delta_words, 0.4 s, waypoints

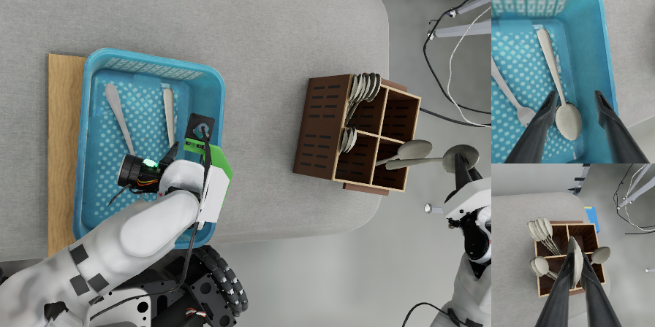R 552 391 -25, 41 60 69, 91 -25 -32, 7. L 236 601 -9, 40 79 46, 92 -31 -25, 35. Camera 716, 48 88 -5, 88 -48 0

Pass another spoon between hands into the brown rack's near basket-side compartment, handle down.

R right 2 near 1 tipaway 0 close 7 L left 13 down 32 near 4 tipnear 4 ccw 10 tipleft 7 open 1
